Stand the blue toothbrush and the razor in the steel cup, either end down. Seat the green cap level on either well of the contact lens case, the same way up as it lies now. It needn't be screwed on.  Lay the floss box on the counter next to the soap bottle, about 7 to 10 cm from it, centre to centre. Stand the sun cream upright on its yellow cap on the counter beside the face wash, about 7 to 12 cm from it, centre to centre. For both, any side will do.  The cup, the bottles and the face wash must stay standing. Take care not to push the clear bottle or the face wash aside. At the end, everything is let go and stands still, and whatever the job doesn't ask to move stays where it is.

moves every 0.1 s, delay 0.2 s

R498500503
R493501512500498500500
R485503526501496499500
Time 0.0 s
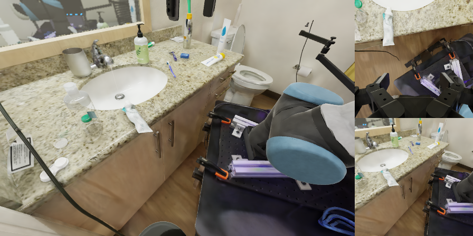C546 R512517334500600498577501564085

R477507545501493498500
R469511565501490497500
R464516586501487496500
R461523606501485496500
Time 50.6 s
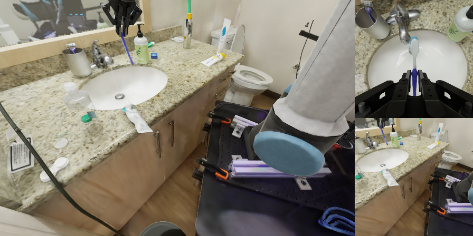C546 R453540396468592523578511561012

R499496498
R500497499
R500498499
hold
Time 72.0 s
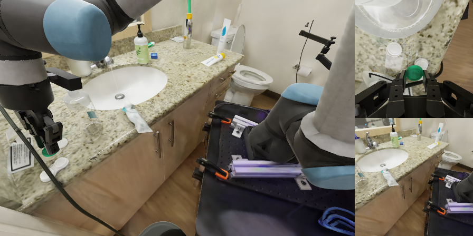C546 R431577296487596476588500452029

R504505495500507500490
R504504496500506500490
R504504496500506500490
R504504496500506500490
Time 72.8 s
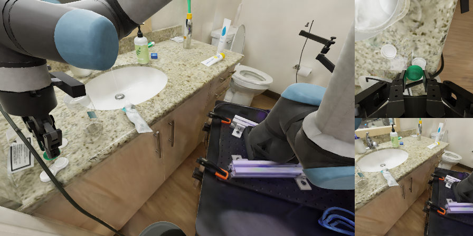C546 R432578295484596477583500444029

R504504496500506500490
R504504496500506500490
R503504497500504500490
R503503497
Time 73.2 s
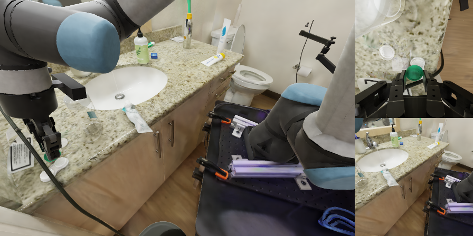C546 R432579294483596478579500439029

R502503498
R502502498
R502502498
R502502499
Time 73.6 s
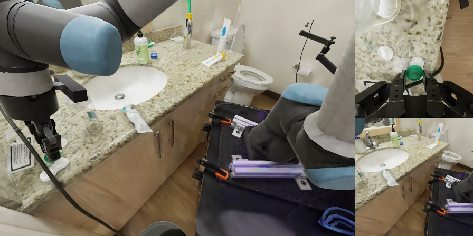C546 R432579294483596479578500438028

R501502499
hold
R500500500500500500477
R500500500500500500484
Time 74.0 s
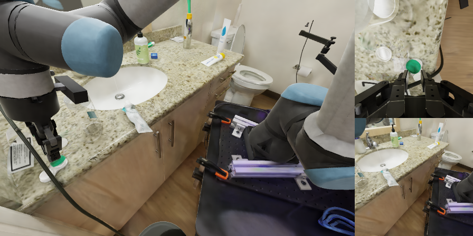C546 R433580294483596479578500438016

R500500500500500500491
hold
hold
hold
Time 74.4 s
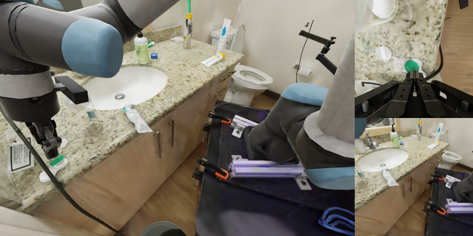C546 R433580293483596479578500438001

R499500501501500499517
R498501501502499498517
R497501501503499498517
R497502502503499497517
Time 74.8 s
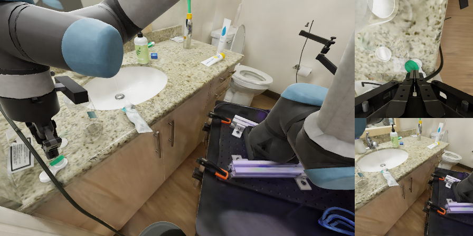C546 R433580294484596479579500438007

R496502502504499497506
R496502502504499497500
R496502502504498497500
R496502501504498497500
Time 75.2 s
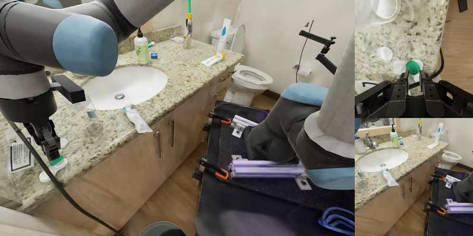C546 R432580294486597482579500439018

R496503501504498497500
R496503501504498496500
R497503501503499497500
R497502502504499497500
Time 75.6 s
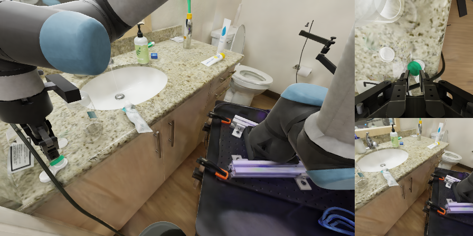C546 R431580294489598485580500440018

R496502502504499497500
R496502502504499497500
R496503502504499497500
R496503501504499497500
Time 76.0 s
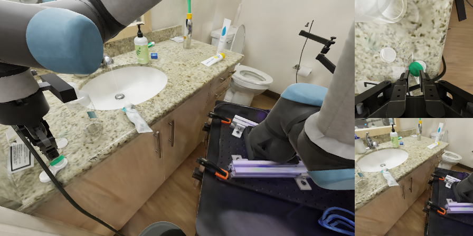C546 R431580295491599488580500440018

R496503501504499497500
R496503501504498496500
R496503502504498496500
R496503502504498496500
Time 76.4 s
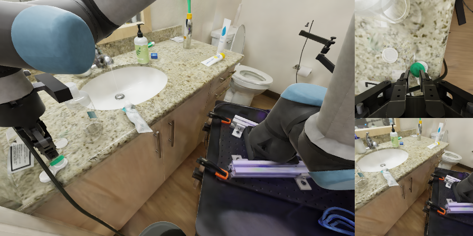C546 R430581295494599492581500441018

R496503502505498496500
R496503501505498496500
R496503501505499496500
R497503501505499496500
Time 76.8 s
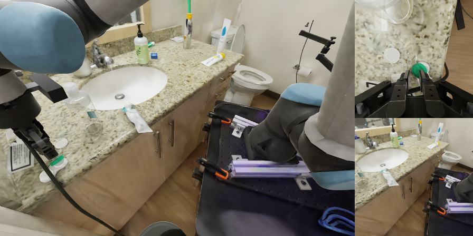C546 R429581296497600495582500443018

R498503500504499497500
R499503500503499498500
R500504499
R501504498
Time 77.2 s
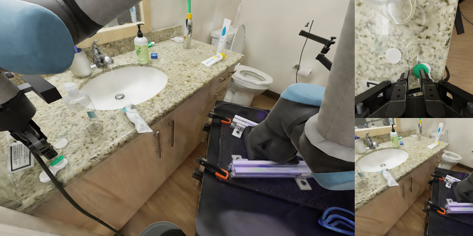C546 R429582296499600499582500443018

R502504498
R502503498
R503504498
R503503498
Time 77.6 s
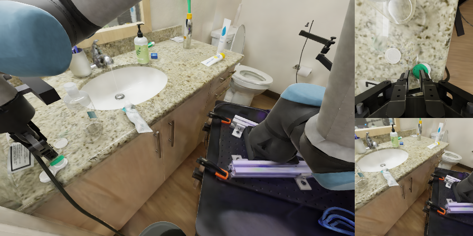C546 R429582295500600500583500444018

R503503498
R503503498
R503502498
R503502498
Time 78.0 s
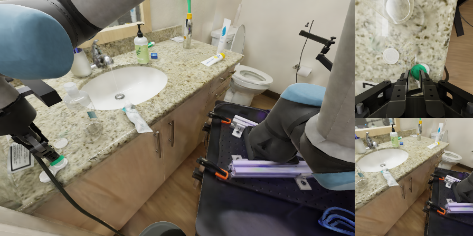C546 R430583295500600500583500444018

R503502497
R503501497
R504501498
R503501498
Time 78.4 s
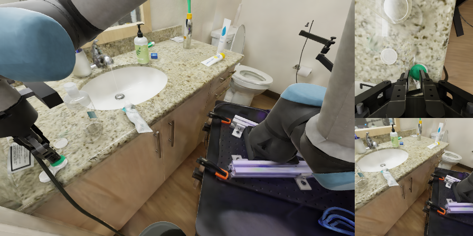C546 R430584294500600500583500444018

R503501498
R503501498
R502501498
R502501499
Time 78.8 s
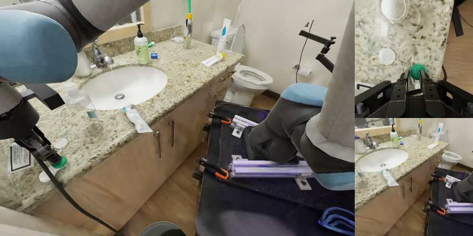C546 R431584294500600500583500444018

hold
hold
hold
hold
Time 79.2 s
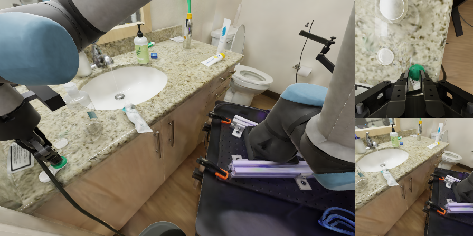C546 R432584294500600500583500444018

R500497500
R500494500
R503483502
R506473504
R512456511500500500540
R517443517500500500540
R522432527500500500540
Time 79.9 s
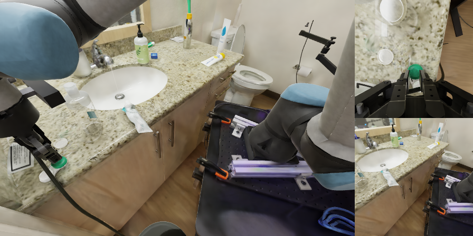C546 R433579294500600500583500444018

R527424534500500500540
R530420540500500500537
R524438532500500500522
R525436534500500500509
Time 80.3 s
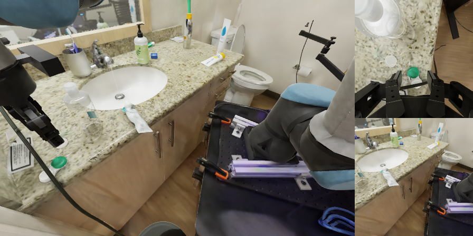C546 R438564300500600500583500444057

R525438534500500500508
R526435537
R523442533
R519452528
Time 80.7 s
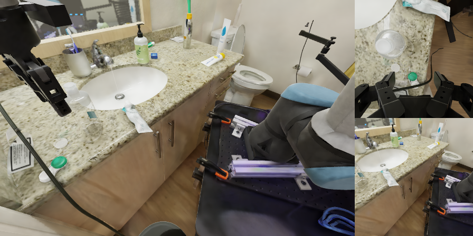C546 R445547309500600500583500444066

R513467519
R508479512
R504488507
R501493504
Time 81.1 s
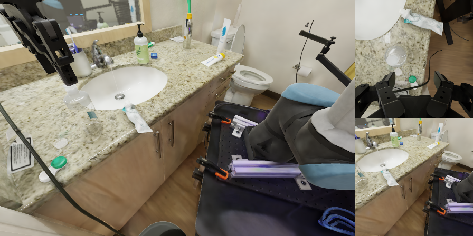C546 R449538314500600500583500444066

R500497503
hold
hold
R499502500
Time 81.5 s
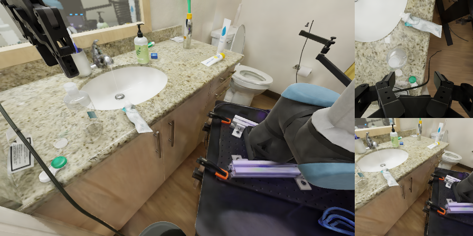C546 R450536315500600500583500444066

R499502499
R499502499
R499502499
R500502499
R500502499
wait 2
R499503507
R497509528503501501500
R494519562507501501500
R495530603511502502500
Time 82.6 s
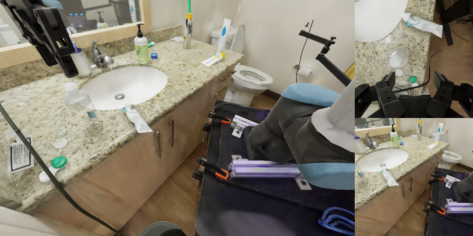C546 R449537317500600501583501444066

R502541645516503501500
R504535624513503501500
R519540651516504499500
R518530614512503499500
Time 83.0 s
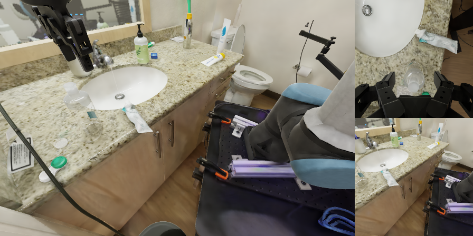C546 R448545345498599511582508443066

R537537644516504497500
R532528611513503497500
R557535644517505494500
R549527611513504495500
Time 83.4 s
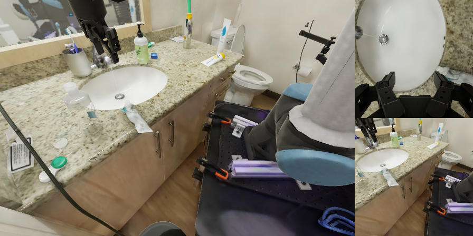C546 R452553372500598522580513442066

R578533640516506491500
R565525607512505493500
R597530629515507488500
R579523597511506490500
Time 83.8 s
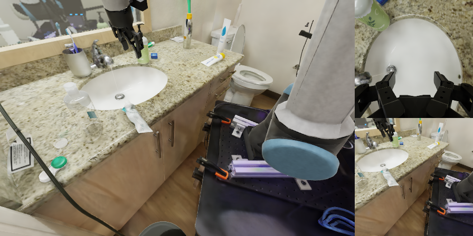C546 R468561406506594535578517440066

R613526614513508486500
R590520584510507489500
R622522594511509484500
R596516569508507488500
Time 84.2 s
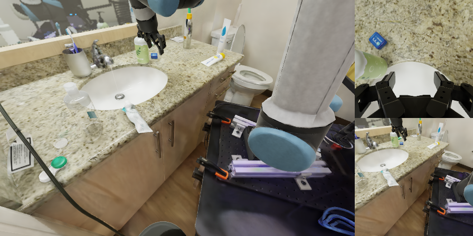C546 R490567432517588544577516438066

R624518573509510483500
R597513552506508487500
R620514552506510484500
R632513545505511482500
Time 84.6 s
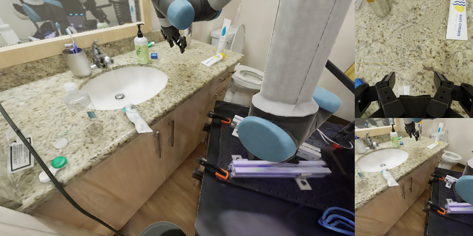C546 R516571449531582548574512433066

R608510534504509485500
R610508526503510485500
R598506518502509486500
R580505512501508489500
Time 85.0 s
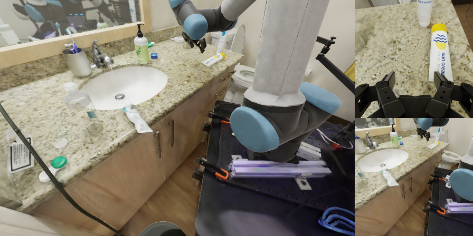C546 R540573458543576549570506429066

R557503507500505492500
R535502503500503495500
R519501501500502497500
R510500501
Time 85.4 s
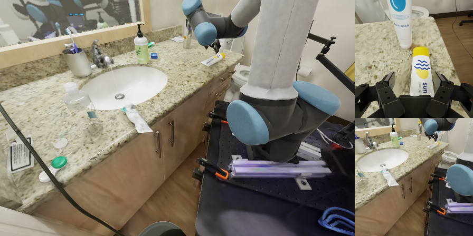C546 R557574461552571547566501425066

R506500500
R504500500
R502500500
hold
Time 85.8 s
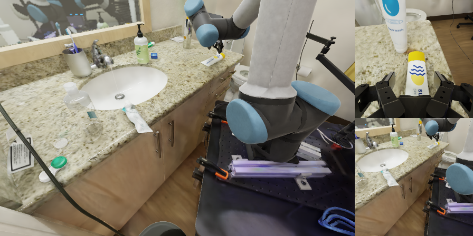C546 R560574461554570546565500424066

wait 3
R503513502
R509536505
R513548506
R512542505
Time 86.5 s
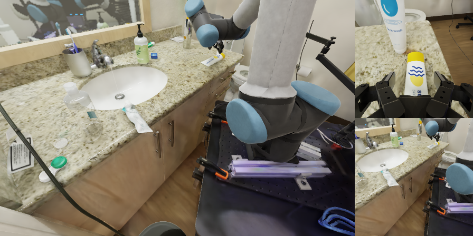C546 R560576461554570546565500424066

R508530503
R505518502
R502509501
R501504500
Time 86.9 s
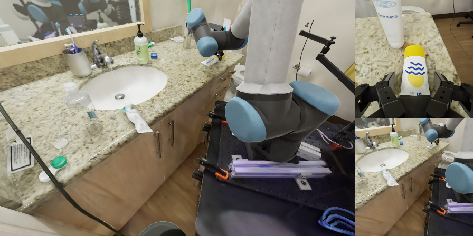C546 R563586463554570546565500424066

R500502500
hold
hold
hold
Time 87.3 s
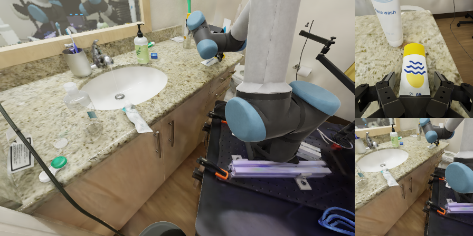C546 R563587463554570546565500424066

hold
R500499500500500500460
R500499500500500500460
R500499500500500500460
hold
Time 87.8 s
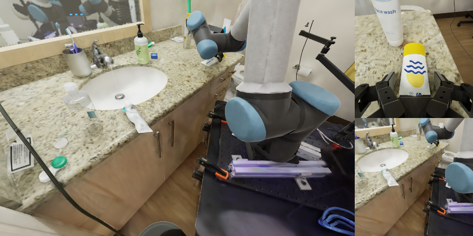C546 R563587463554570546565500424066

R500499500500500500460
R500499500500500500460
R500499500500500500460
R500500500500500500460
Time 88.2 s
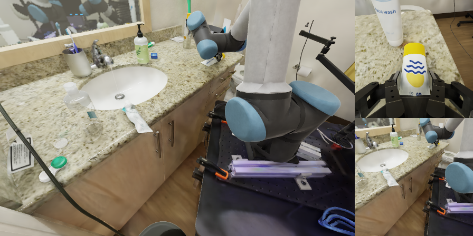C546 R563587463554570546565500424046

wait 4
R500496500
R501492499
R502486498500501503490
R503480497500503505490
R503479497501507512490
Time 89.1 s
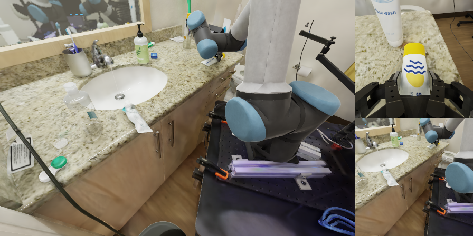C546 R563586463554571546565500424046

R503480498501511517490
R502482499502515522490
R501484500502517526490
R500485501502518528490
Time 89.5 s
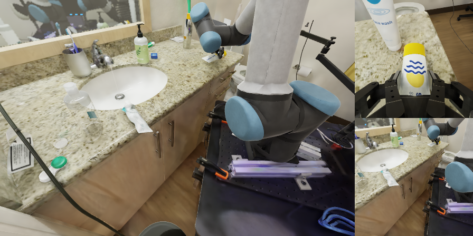C546 R564581462549576543560507420046

R499485502503519529490
R499485502503519529490
R499484502503519529490
R499485502503519529490
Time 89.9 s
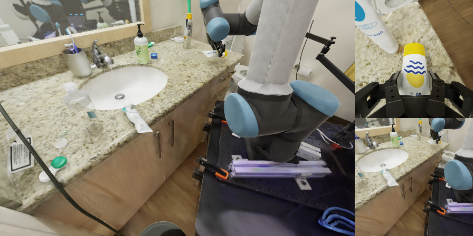C546 R564577462535586538542522412046

R499485503503519529490
R499488503502519529490
R499490503502519529490
R499492503502519529490
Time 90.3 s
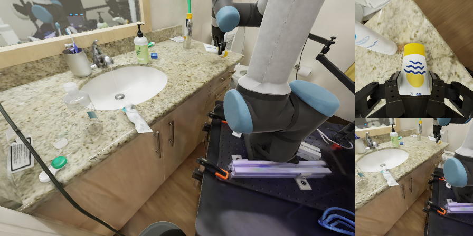C546 R564574462518592535521531407046

R499493503503519530490
R499494503503519530490
R500495502502519530490
R500495502502519529490
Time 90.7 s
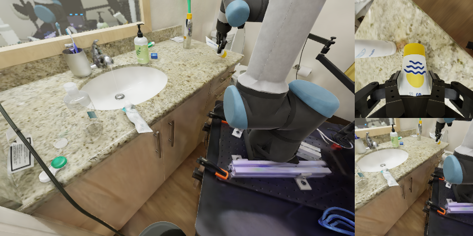C546 R564573463501594535498535406046

R500495502502519529490
R500495502502520529490
R499495503502520529490
R499495503503520529490
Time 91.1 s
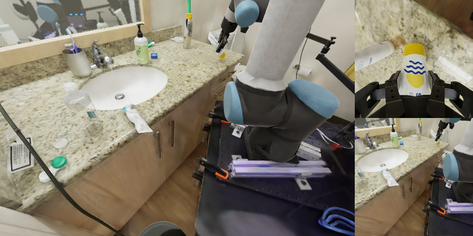C546 R563572463486592537477534409046

R499495503503519529490
R500494502503519530490
R500493502503519530490
R500492501502519530490
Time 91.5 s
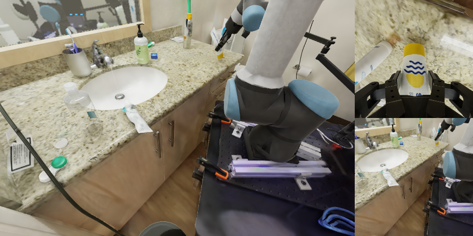C546 R563571464471586543455527415045

R500491501502519530490
R499491501502519529490
R499491501502518529490
R499492501502515524490
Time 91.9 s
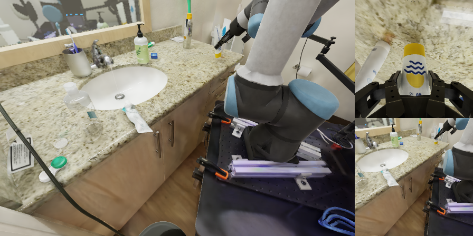C546 R563568465458576550437515424045

R500494501501513520490
R500496500501509514490
R500499500500505508490
R500500500500503505490
